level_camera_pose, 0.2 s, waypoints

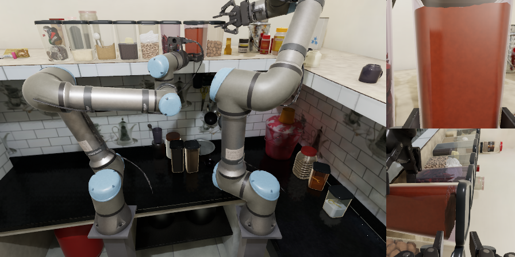R 104 33 1074, -89 22 41, -21 -97 9, 34. L 2 171 1077, 44 -3 90, 90 0 -44, 87. Camera 1058, 0 47 88, 100 0 0
R526508518411522541479403509034 L501543519544497590590500456087

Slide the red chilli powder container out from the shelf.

R522509520412522541480402509033 L501543519544497590590500456073
